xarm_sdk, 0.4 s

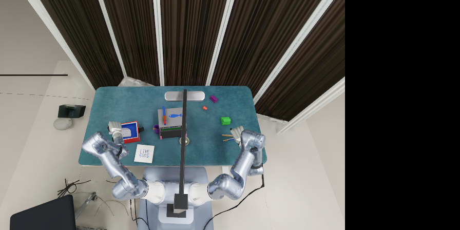R 362 -401 168, 8 3 -100, 93 35 8, 99, tips -29 71 129, -37 157 134, -34 78 77, -48 82 65, -65 81 58. L 401 438 118, -5 23 -97, 98 19 -1, 16, tips -6 102 111, 12 113 144, 13 81 72, 32 79 72, 49 80 66. Camera -114 24 1347, 48 1 -88, 2 -100 0
right.set_servo_cartesian([361.6, -401.0, 168.2, 175.2, -0.3, 110.6])
right.set_gripper_position(804)
right.move_thumb(-28.8, 70.6, 129.3)
right.move_index(-37.0, 156.6, 133.5)
right.move_middle(-34.2, 77.5, 77.0)
right.move_ring(-47.6, 81.7, 64.5)
right.move_little(-65.3, 80.5, 58.1)
left.set_servo_cartesian([400.5, 437.9, 118.5, -179.6, -13.8, 101.1])
left.set_gripper_position(132)
left.move_thumb(-5.9, 101.6, 110.9)
left.move_index(12.0, 113.2, 144.2)
left.move_middle(13.1, 81.5, 71.5)
left.move_ring(32.4, 78.5, 72.3)
left.move_little(49.3, 80.4, 65.9)

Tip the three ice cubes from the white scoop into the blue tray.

right.set_servo_cartesian([361.6, -401.0, 168.2, 175.2, -0.3, 110.7])
right.set_gripper_position(841)
right.move_thumb(-28.8, 70.8, 129.2)
right.move_index(-37.0, 156.2, 133.6)
left.set_servo_cartesian([402.9, 425.6, 133.0, -179.7, -24.4, 101.0])
left.set_gripper_position(0)
left.move_index(12.0, 113.0, 144.1)
left.move_little(49.3, 80.5, 65.8)
